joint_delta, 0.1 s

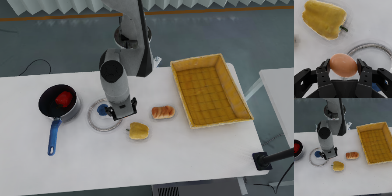R joints -13 23 2 -119 -2 143 -67, 576 -111 82, 0 -1 -100, 22 -98 1, 52. Camera 926 -50 882, -45 6 -89, 14 99 0

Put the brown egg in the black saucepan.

R471485496495505491459460
